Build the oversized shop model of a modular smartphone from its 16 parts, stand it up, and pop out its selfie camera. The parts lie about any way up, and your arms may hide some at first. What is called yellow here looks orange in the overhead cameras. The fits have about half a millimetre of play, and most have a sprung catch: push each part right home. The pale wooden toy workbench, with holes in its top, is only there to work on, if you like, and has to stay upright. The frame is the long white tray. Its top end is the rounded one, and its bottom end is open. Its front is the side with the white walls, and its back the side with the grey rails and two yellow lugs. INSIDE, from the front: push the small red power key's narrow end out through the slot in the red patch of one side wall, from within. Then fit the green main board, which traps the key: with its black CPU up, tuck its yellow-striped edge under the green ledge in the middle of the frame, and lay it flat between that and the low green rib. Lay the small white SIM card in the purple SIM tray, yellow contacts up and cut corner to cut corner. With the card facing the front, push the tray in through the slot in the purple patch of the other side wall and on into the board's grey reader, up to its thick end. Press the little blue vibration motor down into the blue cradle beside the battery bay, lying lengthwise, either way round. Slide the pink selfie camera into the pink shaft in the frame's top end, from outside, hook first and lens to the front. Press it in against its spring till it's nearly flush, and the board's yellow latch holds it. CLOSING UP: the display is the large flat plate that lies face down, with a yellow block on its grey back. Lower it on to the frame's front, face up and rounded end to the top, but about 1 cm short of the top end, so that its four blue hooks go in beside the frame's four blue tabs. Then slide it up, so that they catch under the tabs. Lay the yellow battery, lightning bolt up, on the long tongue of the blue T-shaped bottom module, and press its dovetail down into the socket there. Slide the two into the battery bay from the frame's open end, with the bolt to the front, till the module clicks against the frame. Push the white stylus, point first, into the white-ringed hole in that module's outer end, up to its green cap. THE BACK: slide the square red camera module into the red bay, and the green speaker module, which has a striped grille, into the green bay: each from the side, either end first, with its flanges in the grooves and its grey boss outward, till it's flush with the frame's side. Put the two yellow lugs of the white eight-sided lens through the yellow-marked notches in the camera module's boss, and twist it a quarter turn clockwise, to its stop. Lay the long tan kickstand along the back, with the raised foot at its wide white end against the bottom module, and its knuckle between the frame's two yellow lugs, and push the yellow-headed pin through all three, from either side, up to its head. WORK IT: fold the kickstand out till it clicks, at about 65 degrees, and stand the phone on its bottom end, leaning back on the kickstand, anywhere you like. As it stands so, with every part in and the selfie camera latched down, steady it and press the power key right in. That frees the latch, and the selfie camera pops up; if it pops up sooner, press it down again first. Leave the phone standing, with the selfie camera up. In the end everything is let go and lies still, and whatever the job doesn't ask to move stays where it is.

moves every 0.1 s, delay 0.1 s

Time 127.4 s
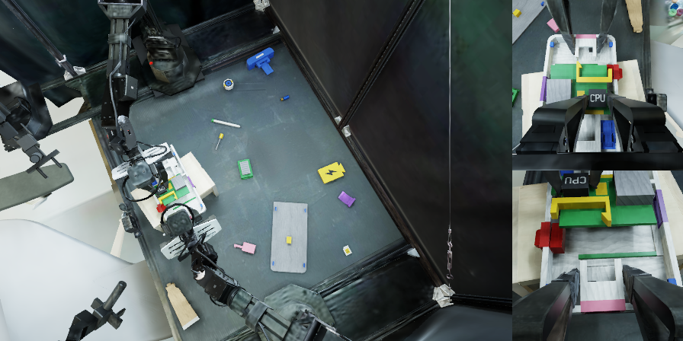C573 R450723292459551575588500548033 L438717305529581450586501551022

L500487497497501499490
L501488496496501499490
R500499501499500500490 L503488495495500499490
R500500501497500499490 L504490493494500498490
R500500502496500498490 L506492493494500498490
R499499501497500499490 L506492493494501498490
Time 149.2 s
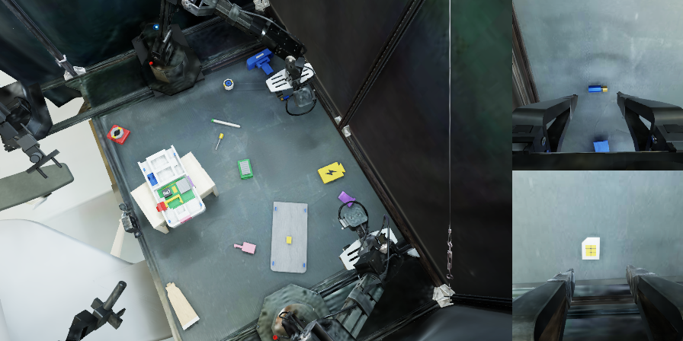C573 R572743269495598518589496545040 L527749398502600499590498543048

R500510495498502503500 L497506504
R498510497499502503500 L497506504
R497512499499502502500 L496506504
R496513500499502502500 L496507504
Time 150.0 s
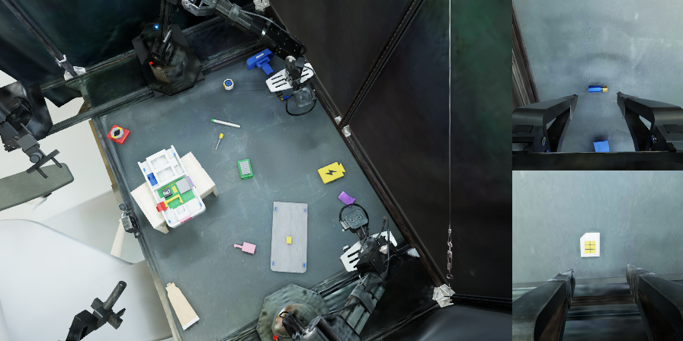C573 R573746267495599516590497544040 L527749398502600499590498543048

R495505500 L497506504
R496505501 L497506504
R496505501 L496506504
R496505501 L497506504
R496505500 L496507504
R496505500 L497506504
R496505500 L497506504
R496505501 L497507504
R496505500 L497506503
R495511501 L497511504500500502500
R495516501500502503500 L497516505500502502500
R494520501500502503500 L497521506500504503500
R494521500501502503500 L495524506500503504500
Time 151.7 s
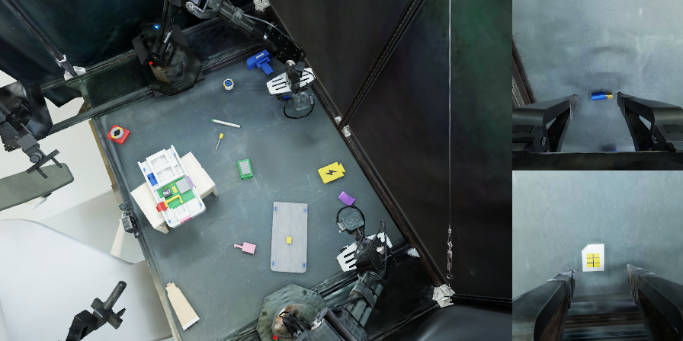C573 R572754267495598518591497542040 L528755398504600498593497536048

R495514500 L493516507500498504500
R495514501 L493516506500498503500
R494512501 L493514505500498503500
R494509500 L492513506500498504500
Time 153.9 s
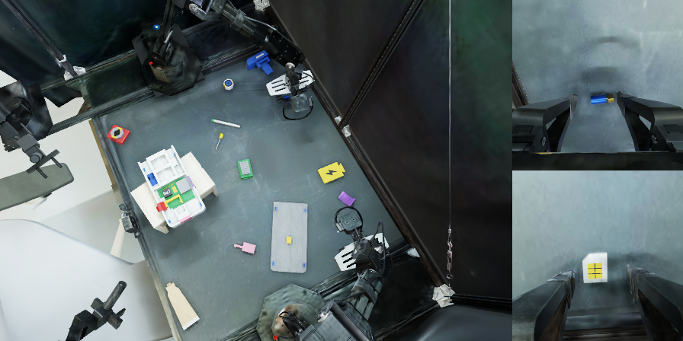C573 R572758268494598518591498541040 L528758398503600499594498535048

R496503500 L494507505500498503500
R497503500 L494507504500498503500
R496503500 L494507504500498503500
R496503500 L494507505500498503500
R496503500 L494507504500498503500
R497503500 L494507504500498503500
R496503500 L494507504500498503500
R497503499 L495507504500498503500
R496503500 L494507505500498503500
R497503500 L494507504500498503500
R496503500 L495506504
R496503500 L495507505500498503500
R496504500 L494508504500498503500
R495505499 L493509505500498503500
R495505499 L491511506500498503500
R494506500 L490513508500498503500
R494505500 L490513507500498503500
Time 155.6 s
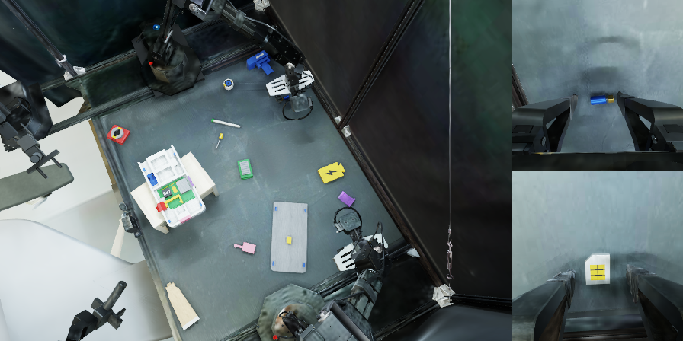C573 R571759268494598518591498541040 L528759399503600499594498535048

R496504500 L491511507500498503500
R496504500 L491510506500498503500
R496504500 L491509506500498503500
R496503500 L491510506500498503500
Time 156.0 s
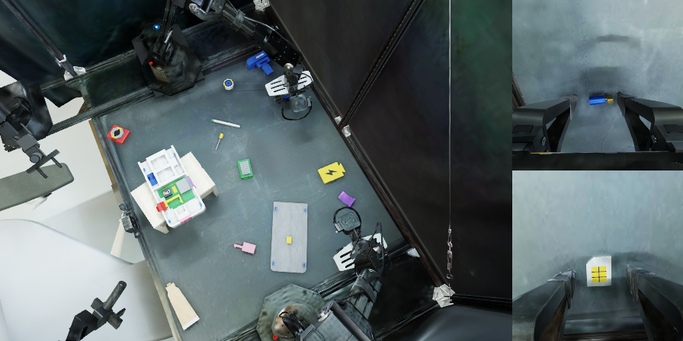C573 R571759268494598518591498541040 L528760399504600498594497535048

R496504499 L491510506501498504500
R496504499 L490510506501498504500
R496503500 L490510506500498504500
R496504500 L491510506500498504500
R496504499 L490511506500498504500
R496504499 L490510506501498504500
R496504499 L492509506501498504500
R496504499 L490510506500498504500
R497504500 L491510506500498504500
R497503500 L490511506500498504500
R497503500 L491510506501498504500
R496503499 L491509505501498504500
R497504500 L490511506500498504500
R496504499 L491510505500498504500
R496504499 L491510506501498504500
R496503499499500501461 L491510506501498504460
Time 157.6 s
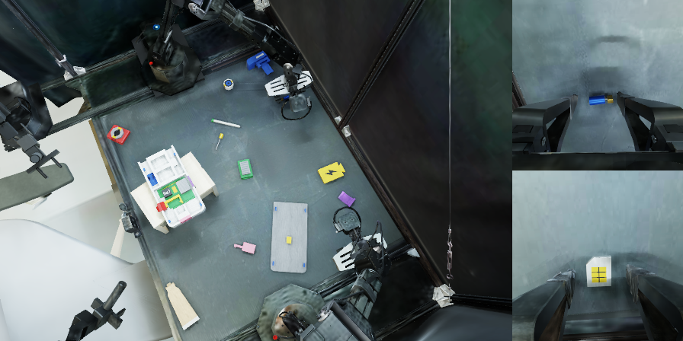C573 R571759268494598518591498542040 L528760399504600498594497535048

R497503499499500501461 L490511506501498504460
R497503499499500501476 L491509505500498504466
R498503499500501501482 L491510505500498504471
R498503499500501501482 L491510505500498504471
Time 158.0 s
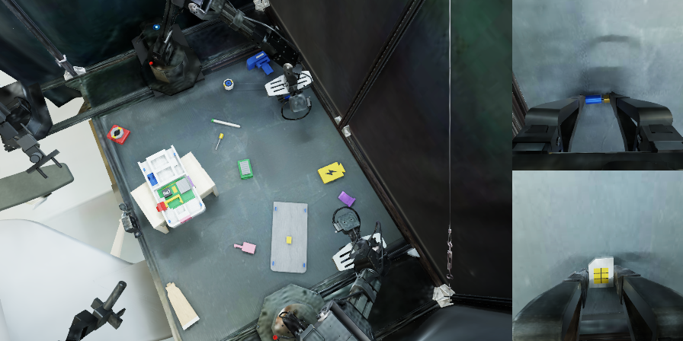C573 R571759268493598518591498542019 L527760399504600498594497535030

R498504499499501501483 L491510505500498504471
R498499499 L491505506500498504490
R498494499 L491500505500498504490
R499487503499498501490 L487491501500499504490
R502479509499496500490 L485481497500501503490
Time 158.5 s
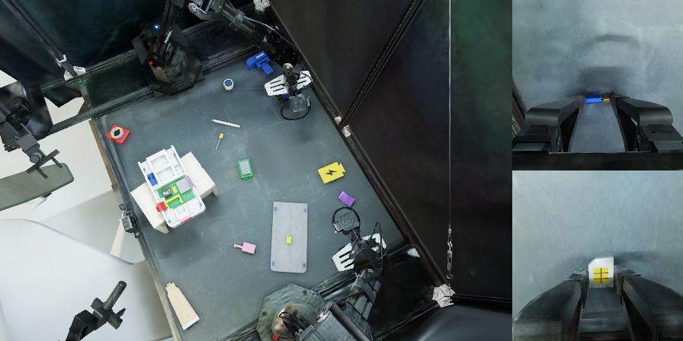C573 R570758267493598517591500542019 L527759399503600499594498534030

R505480519498493498490 L478478488500504502490
R506484526497490498490 L471480479499508502490
R506488530497489498490 L466484475500510502490
R506491530496489498490 L464486475500510502490
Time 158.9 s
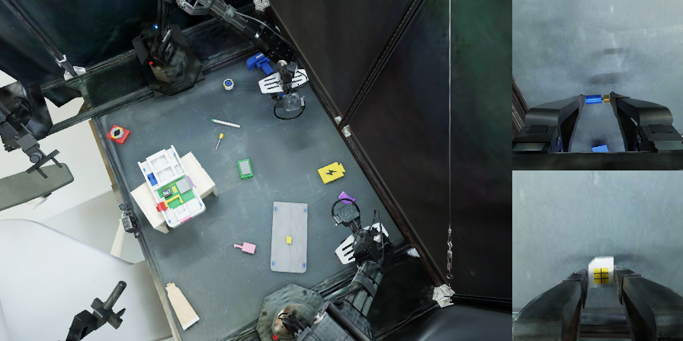C573 R571753273492599513586500551019 L521751395502600499596498528030

R507492532496490497490 L464488477500510503490
R507493532495489496490 L464487477500511502490
R506495523497493497490 L473493485500507503490
R506496527497493497490 L472493485500508503490
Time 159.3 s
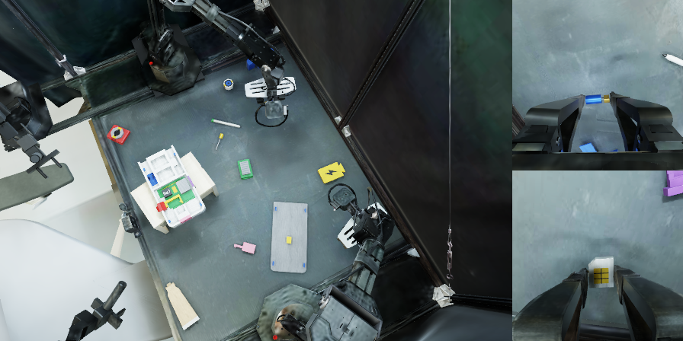C573 R573751283494600506578501562019 L511745385503600498599498515030

R508496533496491495490 L469492484500509503490
R507496538495490495490 L467490480501510503490
R506497536495491495490 L465490477501511503490
R507498534496492494490 L464490478501512503490
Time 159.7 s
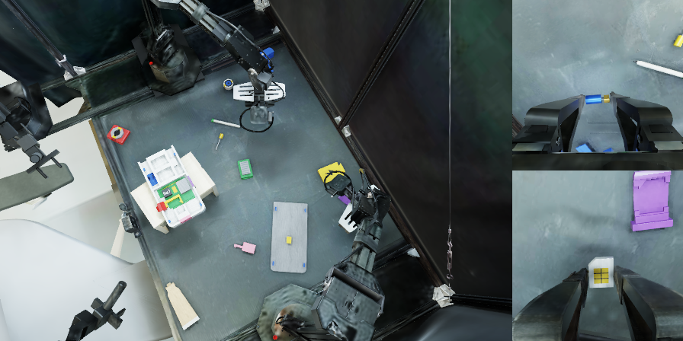C573 R575750294499600500571501570019 L503740378503600498600497503030

R507499533496493494490 L464491479501512503490
R506498525498495496490 L474496487501508503490
R505497518499497497490 L474495487501508503490
R505496515500498497490 L471493484501510503490
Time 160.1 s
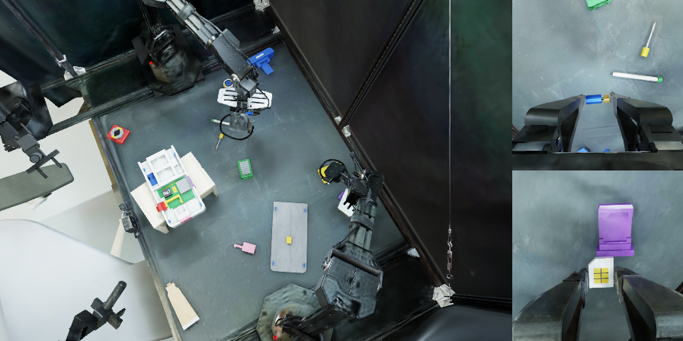C573 R576751303504600495565501576019 L493735370502600497599497489030

R504496516500498497490 L465491478501513503490
R503496513 L474495484501509503490
R502496508 L476493484500509502490
R502496505 L475490481500510502490
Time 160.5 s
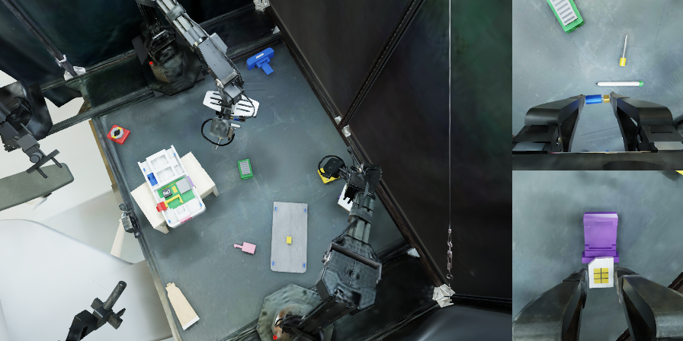C573 R577751306506600494563501578019 L484731364501600498597498476030

R502496504 L470487476500512502490
R502495505 L476492483501509502490
R501496503 L477492483500509502490
R500497503 L475491481500510502490
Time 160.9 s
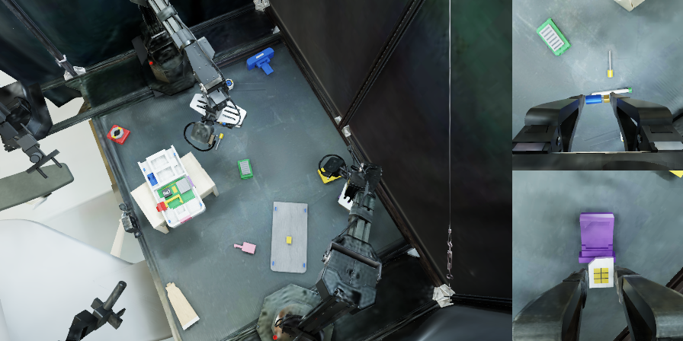C573 R577751307507600494563501578019 L476727357501600497593499463030

R501498503 L473489479500511501490
R501497503 L469489476501512502490
R500497502 L470488476501513502490
R500497502 L468490476501513502490
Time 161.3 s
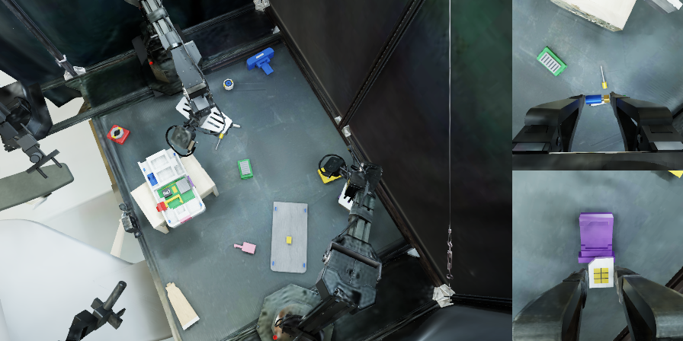C573 R577751307507600494563500578019 L467721349501600496587498450030

R501498503 L478496484502508502490
R501497502 L477497483502508502490
R501496503 L475495481502509502490
R501497503 L469492476502512502490
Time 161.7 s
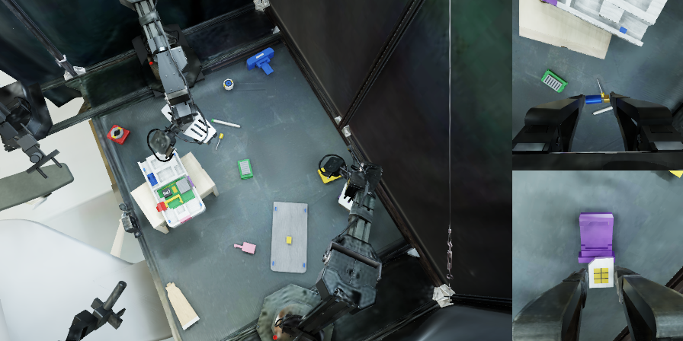C573 R577751307507600494563501578019 L458717342500600496580497440030

R501497503 L478497484502508502490
R501497502 L478497484502508502490
R501497502 L476496481502508502490
R501497502 L473495478502509502490
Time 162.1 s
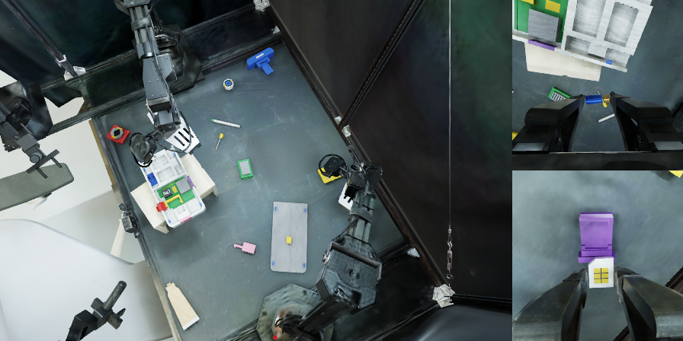C573 R577751307507600494563501578019 L450713335500600496572497431030

R500497502 L470494477502510502490
R501497502 L469493476502510502490
R501497503 L469492475502510502490
R500497502 L478497484502507501490
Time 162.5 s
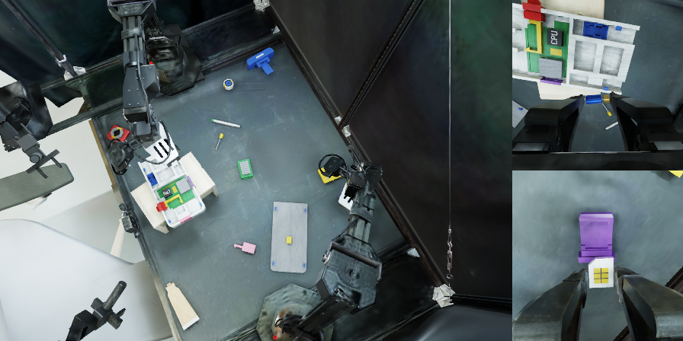C573 R577751307507600494563501578019 L440708326499600496563497422030

R501497503 L479499485502506501490
R501497503 L479499484502506501490
R501497502 L478499484503507502490
R501497503 L479500486502506502490
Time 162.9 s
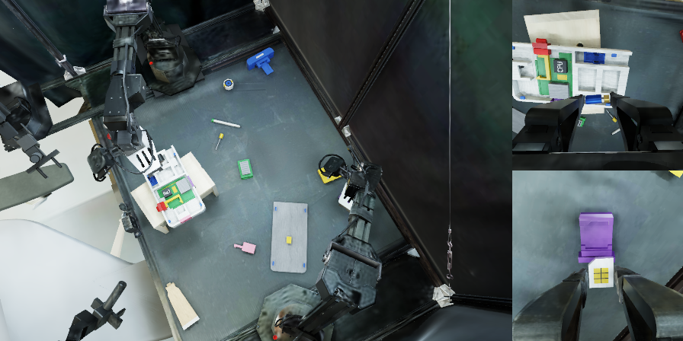C573 R577751307507600494563501578019 L433706320499600496556497417030

R500497502 L487502492502503501490
R501497502 L491508494502502501490
R501497502 L493512496
R501497503 L493514496
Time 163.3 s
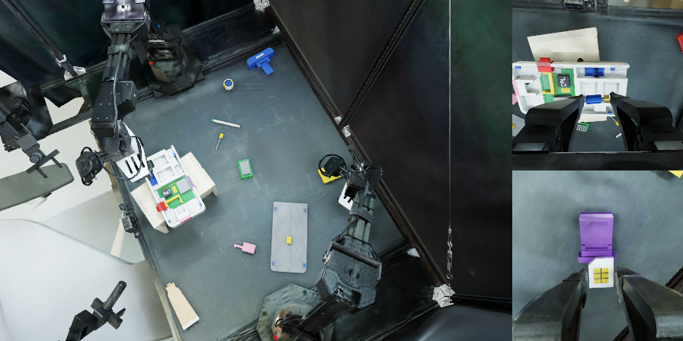C573 R577751307507600494563501578019 L428705317498600497552498414030

R500497502 L492513496502501501490
R500497503 L493513498
R501497503 L495514499
R501497502 L497515500
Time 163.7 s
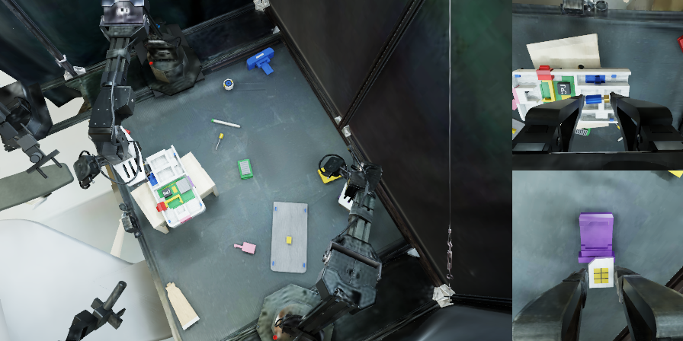C573 R577751307507600494563501578019 L426707315498600496550498413030

R500497502 L497516501
R501497502 L498514502503500501490
R501497502 L497512503503500501490
R501497503 L498510503503499501490
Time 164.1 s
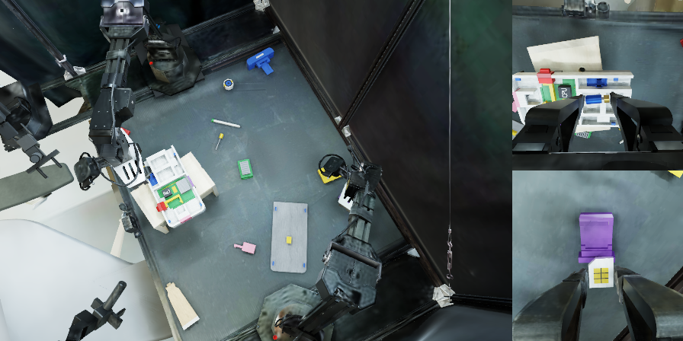C573 R577751307507600494563501578019 L426709314498600496550497413030

R500497502 L498510503503500501490
R501497503 L498509504503500501490
R500497502 L498509504503499501490
R501497502 L498508504503499501490
R501497502 L498507503503500501490
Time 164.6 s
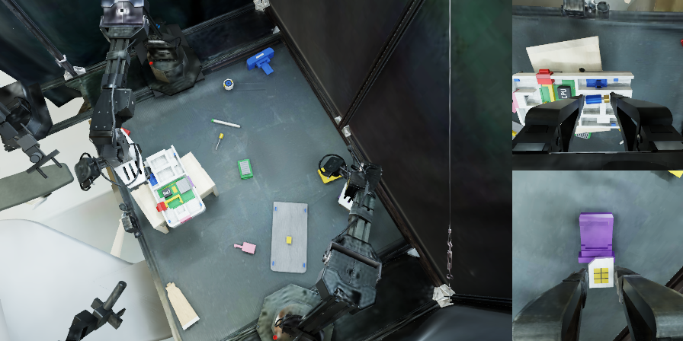C573 R577751307507600494563500578019 L426710314498600496550497413030

R500497502 L498508503503500501490
R500497502 L499508503503499501490
R501497502 L498507503
R501497503 L498508503503500501490
R501497503 L498508503503500501490
R500498502 L498508503503499501490
R501498502 L498508503503499501490
R501498502 L498508503503500501490
R499499502 L498508502
R499501502 L498508502503499501490
R497506503500501499490 L499507503
R495508503 L499508503
R496507501 L498507502
R496507500 L498507502
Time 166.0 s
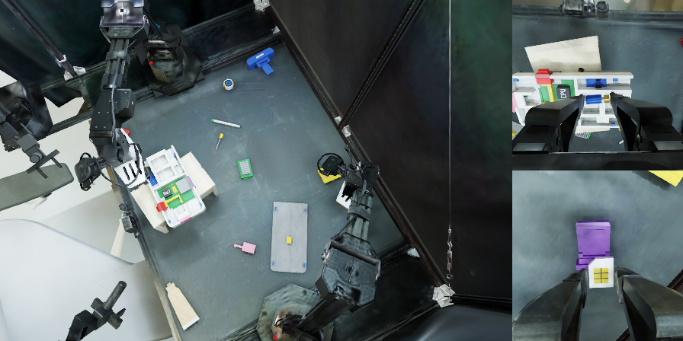C573 R576752308508600494563499577019 L426710314498600496550498413030

R496508499500501499490 L498508503
R496509499 L499507502
R496508499 L499507502
R496508498 L499508503
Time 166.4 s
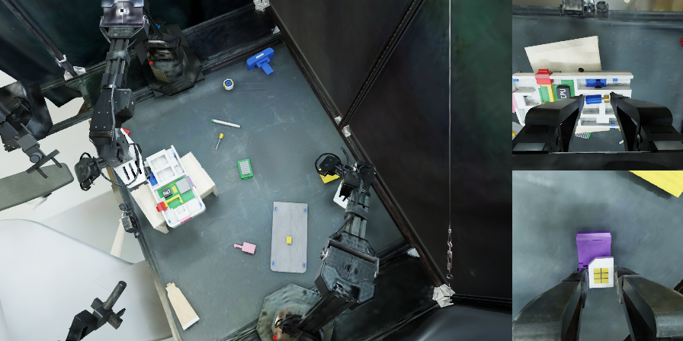C573 R575754309509599495564498577019 L426710314498600496550498413030

R496507498 L499508502
R497505498 L498507502
R498504498 L499507502
R499503497 L498507502
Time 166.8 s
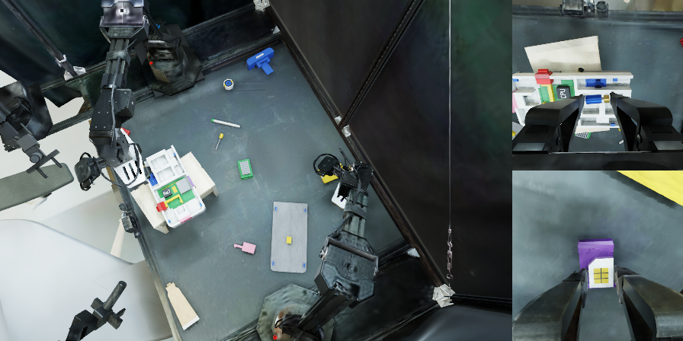C573 R575756309509599495564498577019 L426710314498600496550498413030

R499502497 L499508502
R499502498 L498508503
R499502497 L498507502
R499502498 L499507502
R499501498 L499507502
R499501498 L499508503
R498501498 L498508502
R499501498 L498508503
R499502498 L499508502
R499501498 L498507502
R499501498 L499507502
R499501498 L499508503
R499501498 L499507502
R499502497 L498507502
R499501498 L499508503
R499501498 L499507502
R499501498 L498507502
R499502498 L499508502
R499502497 L498507502
R499501498 L499508503
R499501498 L499508503
L498507502
R499501498 L499507502
R499502498 L499507502
R498503497 L499507502
R498504496 L499508503
R497504497 L499508503
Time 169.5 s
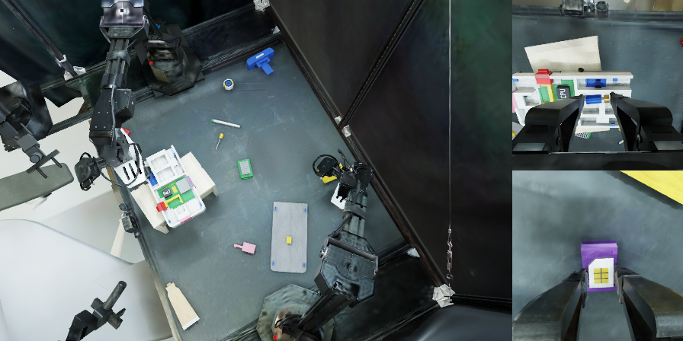C573 R574757309509599495564498577019 L426710314498600496550498413030

R498502498 L498508503
R499501498 L498507502
R499502498 L498507502
R499502497 L499507502
R499502497 L499506502
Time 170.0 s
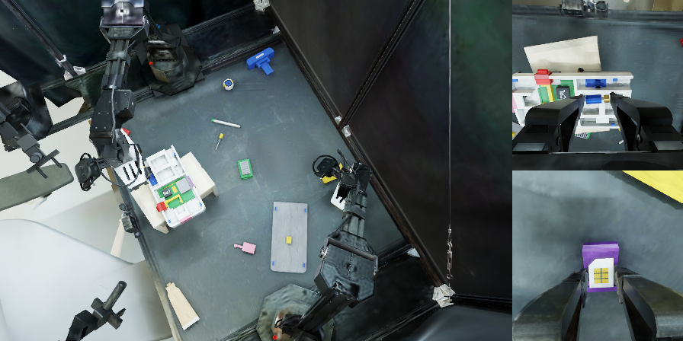C573 R574757308509599495564498577019 L426710314498600497550498413030

R499502498 L499505502
R499502498 L498506502
R499502497 L499506502
R499502497 L498506502
R498502498 L499506502
R499502497 L499506502
R499502497 L499505502
R499502498 L499502501
R499502498 L500502501
R499502498 L500502501
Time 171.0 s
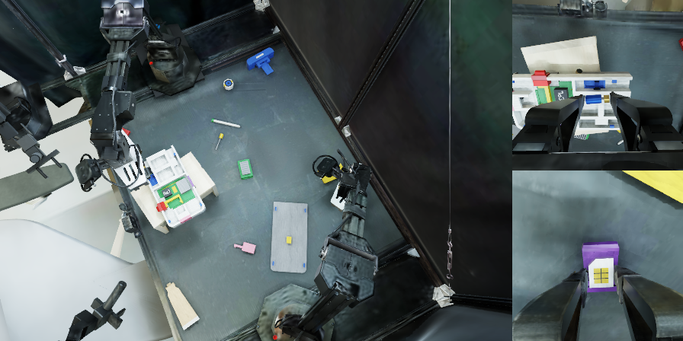C573 R574757308509599495564498577019 L426711315498600498550499413030

R499501498 L500502501
R499502498 L500501501
R499501498 L500502501
L500502502
R499502498
R499502498 L500502501
R499502499 L500502501
R498502499 L500502501
R497502499 L500502502
R496502500
R495503502 L500502501
R494503502
R494503502
R494504501 L500502501
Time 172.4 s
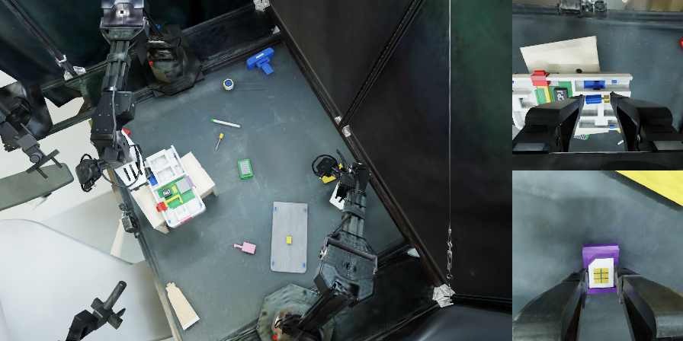C573 R574757309509599495564498576019 L426711315498600498550499413030

R495504501
R495503501
R495503501
R496504500
R495503501
R496503501
R496503501
R496503501
R496503501
R495503501
R496503501
R496503501
R496503501
R496503501
R496503501
R496503501
R496503501
R495503502
R495503503
R494503503
R493504503
R495504502
